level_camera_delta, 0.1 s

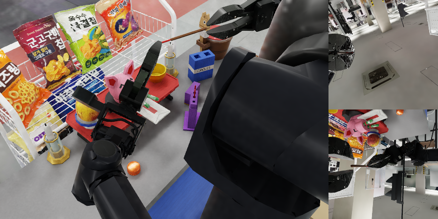R 118 385 675, -93 12 -35, -10 -99 -9, 22. L -15 401 618, 40 -46 79, 12 -83 -54, 4. Camera 726, 0 71 70, 100 0 0

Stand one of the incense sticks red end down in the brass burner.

R491499494500500500496 L500500500500500500496
